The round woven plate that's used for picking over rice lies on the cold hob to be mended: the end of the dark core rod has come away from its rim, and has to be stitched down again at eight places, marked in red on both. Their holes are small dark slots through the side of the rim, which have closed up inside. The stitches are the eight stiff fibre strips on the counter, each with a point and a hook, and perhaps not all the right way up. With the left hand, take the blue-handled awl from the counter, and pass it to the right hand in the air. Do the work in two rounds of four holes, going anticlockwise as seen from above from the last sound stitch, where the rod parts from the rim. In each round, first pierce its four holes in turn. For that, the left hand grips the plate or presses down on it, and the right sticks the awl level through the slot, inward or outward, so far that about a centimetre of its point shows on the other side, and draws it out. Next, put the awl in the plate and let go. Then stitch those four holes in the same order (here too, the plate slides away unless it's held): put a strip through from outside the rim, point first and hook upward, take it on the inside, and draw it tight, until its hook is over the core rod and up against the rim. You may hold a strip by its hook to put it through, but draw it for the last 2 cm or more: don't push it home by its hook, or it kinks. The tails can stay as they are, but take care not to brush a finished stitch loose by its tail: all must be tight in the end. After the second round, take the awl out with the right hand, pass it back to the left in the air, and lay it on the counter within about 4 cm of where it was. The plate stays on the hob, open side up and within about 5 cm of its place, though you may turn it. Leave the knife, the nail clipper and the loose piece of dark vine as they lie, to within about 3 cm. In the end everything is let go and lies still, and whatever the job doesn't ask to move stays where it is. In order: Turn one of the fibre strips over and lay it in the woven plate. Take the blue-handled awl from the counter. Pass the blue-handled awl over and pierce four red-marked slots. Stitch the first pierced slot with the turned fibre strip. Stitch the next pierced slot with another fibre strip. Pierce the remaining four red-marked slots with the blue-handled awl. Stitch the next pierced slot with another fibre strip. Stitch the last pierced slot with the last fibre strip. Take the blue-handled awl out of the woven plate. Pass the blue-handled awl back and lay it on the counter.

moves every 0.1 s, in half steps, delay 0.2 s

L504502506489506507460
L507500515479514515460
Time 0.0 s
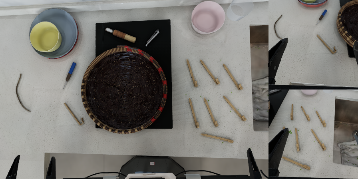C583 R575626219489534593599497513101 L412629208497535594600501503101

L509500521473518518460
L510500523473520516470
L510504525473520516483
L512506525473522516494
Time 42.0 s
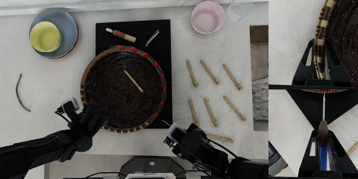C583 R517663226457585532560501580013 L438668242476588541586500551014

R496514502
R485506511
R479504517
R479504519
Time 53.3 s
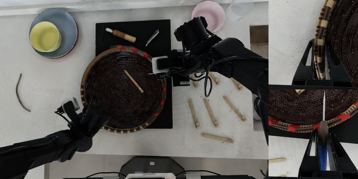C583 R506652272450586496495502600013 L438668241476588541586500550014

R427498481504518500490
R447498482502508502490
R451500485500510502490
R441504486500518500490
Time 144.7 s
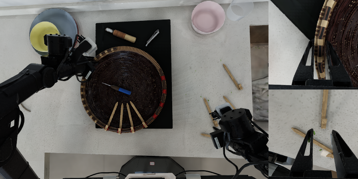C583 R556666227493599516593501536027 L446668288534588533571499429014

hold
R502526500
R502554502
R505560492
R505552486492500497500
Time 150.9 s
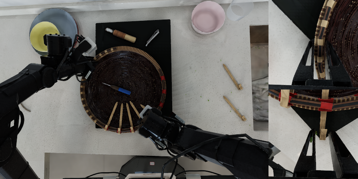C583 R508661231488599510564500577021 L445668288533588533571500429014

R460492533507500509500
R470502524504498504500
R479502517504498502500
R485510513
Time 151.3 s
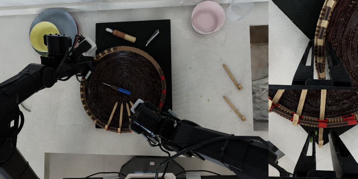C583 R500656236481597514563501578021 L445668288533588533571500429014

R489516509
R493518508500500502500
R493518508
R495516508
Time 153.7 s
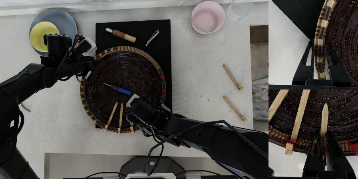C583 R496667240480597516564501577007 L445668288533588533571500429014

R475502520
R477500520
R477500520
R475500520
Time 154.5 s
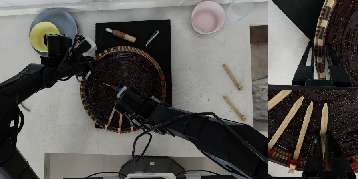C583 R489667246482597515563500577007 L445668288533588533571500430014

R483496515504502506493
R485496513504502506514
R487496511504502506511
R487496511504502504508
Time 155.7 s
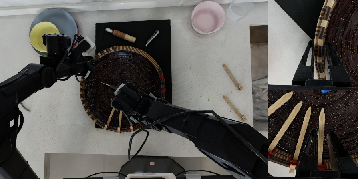C583 R489663247482597515563500577021 L445668288533588533571500430014

R574468473498490494500
R572484471496492494500
R547490481498496498500
R547492485498494498500
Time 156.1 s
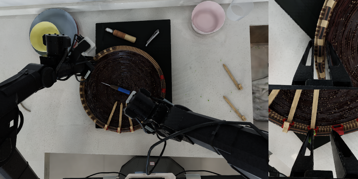C583 R504658240488599510555498584025 L445668288533588533571500430014

R558496480498492496500
R574498473497492492500
R547496483498494496500
R545496483498494496500
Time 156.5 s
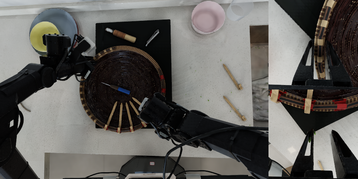C583 R515658235492599507550498587025 L445668288533588533571500430014

R556502478498492494500
R572506471497492492500
R547500483498496496500
R547500483498496496500
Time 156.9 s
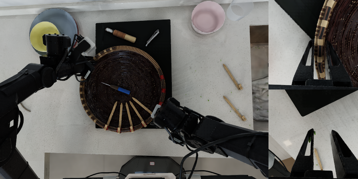C583 R525659231497600504544498590025 L445668288533588533571500430014

R558504478498492494500
R574508469497490492500
R547502481498494496500
R545502483498496496500
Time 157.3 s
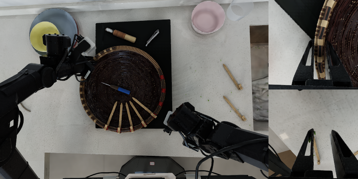C583 R536661227501600501538498592025 L445668288533588533571500430014

R556504480498492494500
R572508469497492492500
R548504479498496496500
R547502483498496496500
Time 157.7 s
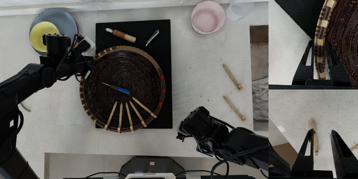C583 R546662222506600499533499594025 L445668288533588533571500430014

R556506480498492494500
R568508473497492492500
R548504479498496494500
R537502487500498496500
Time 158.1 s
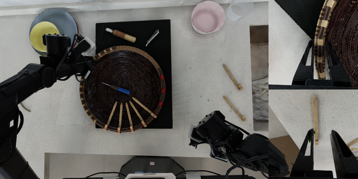C583 R557664218511599497526500596025 L445668288533588533571500430014

R535502488500496496500
R537504487500498496500
R529502490500498496500
R523502492
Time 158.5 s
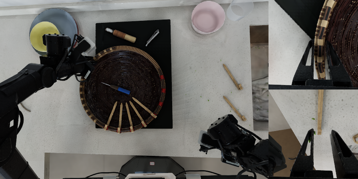C583 R563665215514599496524501597025 L445668288533588533571500430014

R519502493500498498500
R516502495
R514500495500498498500
R514500495
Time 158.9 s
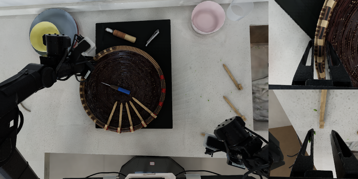C583 R568665213516599495522501598025 L445668288533588533571500430014

R516500495
R510500497
R504500500
hold
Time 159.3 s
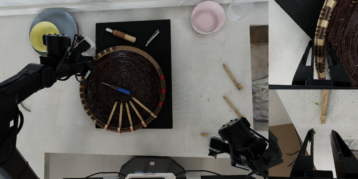C583 R570666212517599495521501598025 L445668288533588533571500430014

hold
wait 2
R502526500
R502554500
R505556492
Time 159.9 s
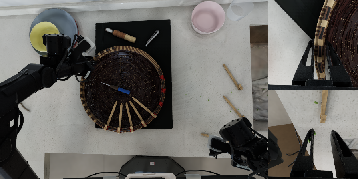C583 R569667214515599498522499598025 L445668288533588533571500430014

R507546486492498495500
R505528490494498496500
R503516492
R500508494496500498474
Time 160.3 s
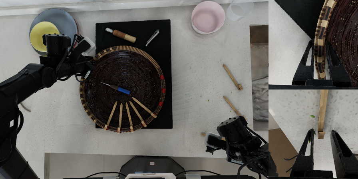C583 R570675213516599497521499598025 L445668288533588533571500430014

R500504498498500500474
R500502498500500500487
R500500500500500500493
R500500500500500500493
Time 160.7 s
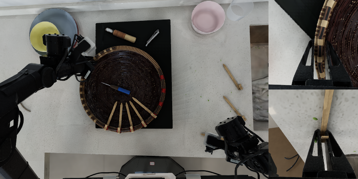C583 R570676213516599496521500598007 L445668288533588533571500430014

R500500500498500500493
R496460502
R489418507
R462430533508504503493
R438462556512508507493
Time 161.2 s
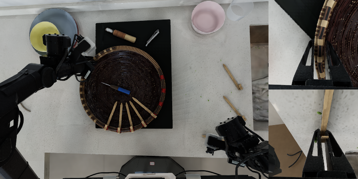C583 R571670211519598491522505597007 L445668288533588533571500430014

R430486551504506504493
R435496544500506500493
R435500542498506500493
R435502542498506500493
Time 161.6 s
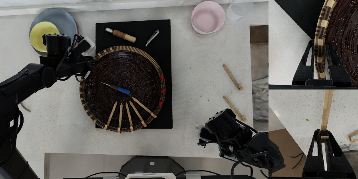C583 R557664222516599495530500595007 L445668288533588533571500430014

R456502529
R458502525498502498493
R458500525498504498493
R454502531500504500493
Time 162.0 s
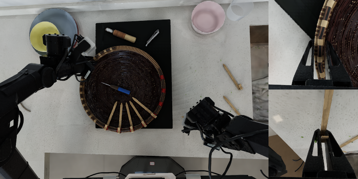C583 R550664227516598494533501594007 L445668288533588533571500430014

R464502524
R471502518498502500493
R479500513
R483502509500502500493
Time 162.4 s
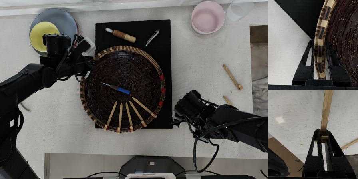C583 R541665233515599494536500593007 L445668288533588533571500430014

R485502507
R483502507
R483502507
R486502505
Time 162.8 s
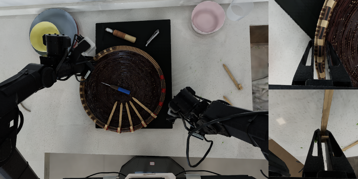C583 R539665234515599494537500593007 L445668288533588533571500430014

R486502505498502498493
R492500503
R494500502
hold
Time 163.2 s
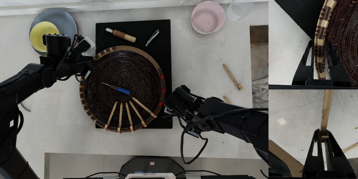C583 R536665235516599493538500593007 L445668288533588533571500430014

hold
hold
hold
R490498505
R479498509500498502493
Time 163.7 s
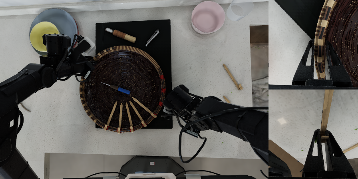C583 R536665235516598493538500593007 L445668288533588533571500430014

R473500510
R475500508
R469502512
R461502515
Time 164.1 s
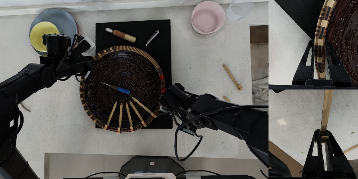C583 R532665237516598493537501593007 L445668288533588533571500430014

R451504519
R440504522
R440504522
R444506520
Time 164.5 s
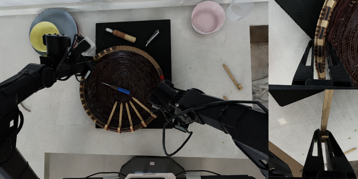C583 R523665241516598493537501593007 L445668288533588533571500430014

R461506513
R478506506
R496502500500500500515
R498500500500500500515
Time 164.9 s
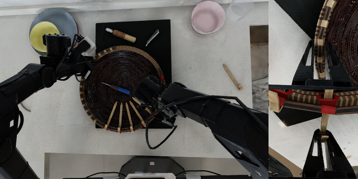C583 R517665243515599494537500593008 L445668288533588533571500430014

R500500500500500500512
hold
hold
hold
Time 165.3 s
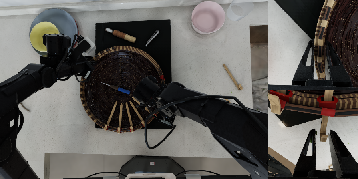C583 R517665243515599494537500593021 L445668288533588533571500430014

hold
R494466504502500502500
R488432505504500506500
R471442512509500521500
R461468519514500531500
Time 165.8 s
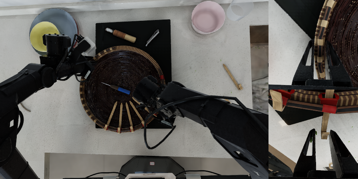C583 R516661243516599493537501593021 L445668288533588533571500430014

R463488519516500535500
R465494516514500535500
R467492516514502533500
R471492516514502529500
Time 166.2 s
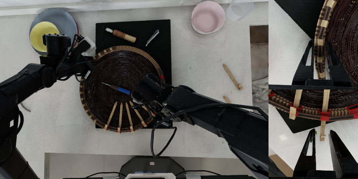C583 R508658245493600502536501593021 L445668288533588533571500430014

R481494513511500521500
R491504507505500510500
R498510506
R498514504500500504500
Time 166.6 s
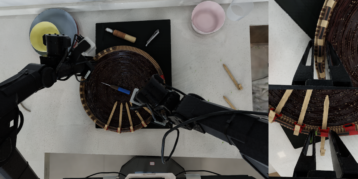C583 R503657247478597508536500593021 L445668288533588533571500430014

R498516502
R500518502502500502500
R498520502
R500516502
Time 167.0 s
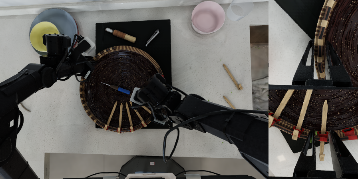C583 R502660248475596509536500593021 L445668288533588533571500430014

R502510502
R502504500
hold
hold
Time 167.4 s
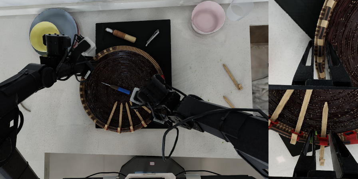C583 R502661248476597509536500593021 L445668288533588533571500430014

R500524502
R500546506
R504542502
R504526498
R500510498498500500478
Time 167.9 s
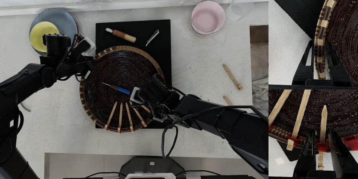C583 R502667249476597509536500593021 L445668288533588533571500430014

R500502500500500500478
R502500502500500500490
R500500500500500500493
R500500500500500500493
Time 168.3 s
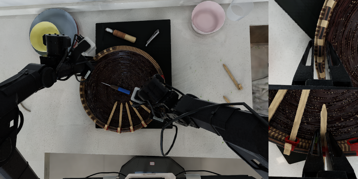C583 R501667249476597509536500593007 L445668288533588533571500430014

R500500500500500500493
R490500505
R479498509
R471500512
R469500514
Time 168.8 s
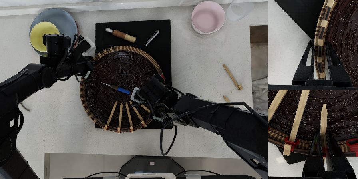C583 R500667250476597508536501593007 L445668288533588533571500430014

R467500514
R467500512
R467500512
R469500512
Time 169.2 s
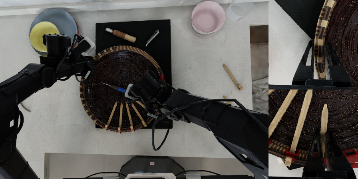C583 R495667252475597509537501593007 L445668288533588533572500430014

R475502510
R479500509
R483500507
R481498507
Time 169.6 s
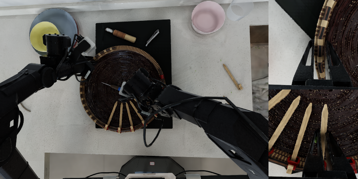C583 R493667253478597508536501593007 L445668288533588533572500430014

R481496507504500504514
R481496507504500506511
R483496507504500506508
R496498500
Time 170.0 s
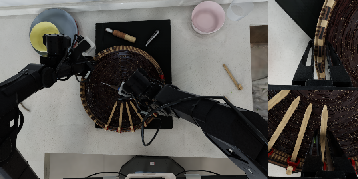C583 R491667254477597509536500593017 L445668288533588533572500430014

hold
hold
R498480500
R500460502
R534442504500508500508
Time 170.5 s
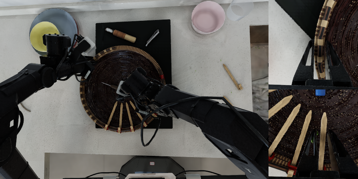C583 R490667254476597509536500593017 L445668288533588533572500430014

R569428511502518502508
R588446510502520502505
R589466514502520502500
R583482512502518502500
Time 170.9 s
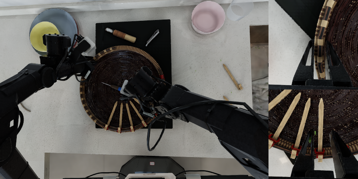C583 R499658254477597510542501591024 L445668288533588533572500430014

R556490508502512500500
R556494508502512500500
R566498509502514502500
R582500506500518500500
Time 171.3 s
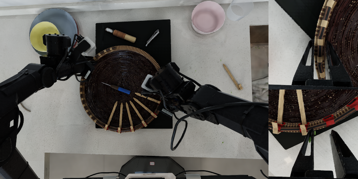C583 R511657255477597513550500586025 L445668288533588533572500430014

R558496508502514500500
R554496508502512500500
R564502506502514500500
R582508506500516500500
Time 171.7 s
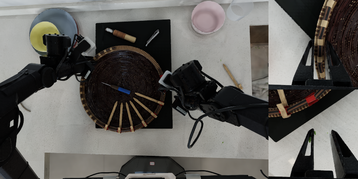C583 R522657256479597514558501581025 L445668288533588533572500430014

R558502506500512500500
R556502506502514500500
R564506506502514500500
R582510506500518498500
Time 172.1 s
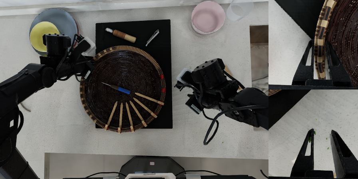C583 R534659257479596516565501576025 L445668288533588533572500430014

R556504506500514500500
R556502504502512500500
R566506505502514500500
R584510506500518498500
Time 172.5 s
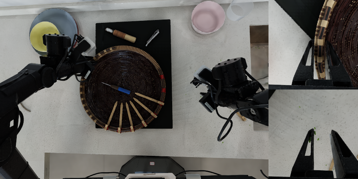C583 R545661258481597518571501571025 L445668288533588533572500430014

R556506504500512498500
R556504504502514498500
R564506504502514500500
R578510505500518500500
